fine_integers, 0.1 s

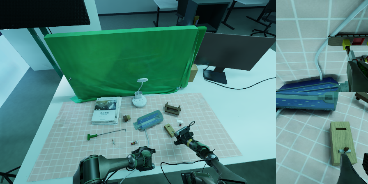R 269 -258 86, 71 26 -66, 38 -93 4, 25. L 187 -4 72, 44 1 -90, -2 100 0, 4. Camera -42 31 916, 66 -4 -75, -8 -100 -2
26933,-25777,8607,-26935,-5503,-12395,2546,18736,-447,7156,-313,26895,80,393

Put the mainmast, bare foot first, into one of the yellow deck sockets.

26936,-25775,8631,-26933,-5510,-12402,2638,18756,-483,7226,-469,26791,242,0
